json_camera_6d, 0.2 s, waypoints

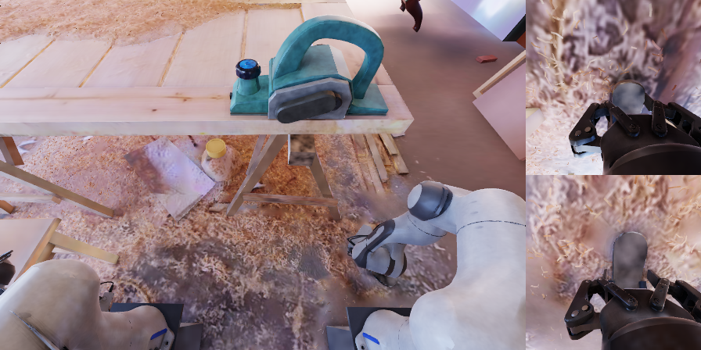R 518 414 1084, 2 54 84, 71 -60 37, 88. L -729 634 946, -10 57 82, -5 82 -57, 68. Camera 1151, -1 -55 -84
{"right": {"position": [0.518, 0.414, 1.084], "rotation": [-0.706, -0.588, 0.395, 0.708, -0.603, 0.368], "gripper": 0.088}, "left": {"position": [-0.729, 0.634, 0.946], "rotation": [0.993, 0.100, 0.054, -0.052, 0.818, -0.573], "gripper": 0.068}}

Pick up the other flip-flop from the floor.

{"right": {"position": [0.516, 0.417, 1.088], "rotation": [-0.706, -0.589, 0.394, 0.709, -0.590, 0.387], "gripper": 0.088}, "left": {"position": [-0.740, 0.633, 0.955], "rotation": [0.991, 0.120, 0.064, -0.067, 0.836, -0.544], "gripper": 0.028}}
